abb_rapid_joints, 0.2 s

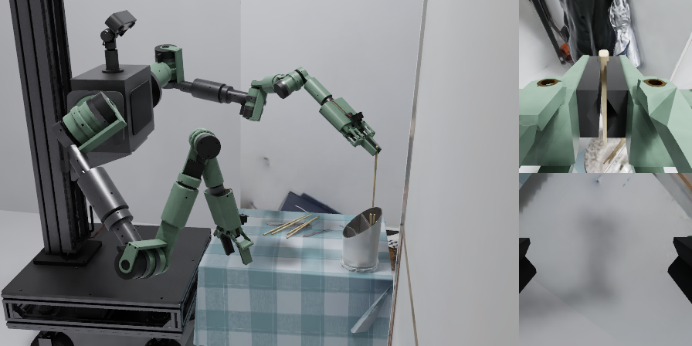R joints 126 -61 -71 -118 44 141 -16, 408 -449 176, 27 1 -96, 61 -78 16, 75. L joints 1 98 -34 -45 -42 52 -28, 763 -121 380, 66 -51 -54, -64 -76 -6, 3. Camera 599 -1777 901, -10 93 -34, 99 10 0
T_ROB_R: MoveAbsJ [126.1,-61.2,-71.4,-117.8,43.8,140.8,-15.8], vmax, fine, tool0;
T_ROB_R: g_MoveTo 75.4;
T_ROB_L: MoveAbsJ [0.9,98.3,-33.7,-44.9,-41.8,52.1,-28.2], vmax, fine, tool0;
T_ROB_L: g_MoveTo 3.2;

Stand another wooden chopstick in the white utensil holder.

T_ROB_L: MoveAbsJ [5.1,98.4,-32.3,-45.5,-38.6,49.3,-30.0], vmax, fine, tool0;
T_ROB_L: g_MoveTo 0.0;
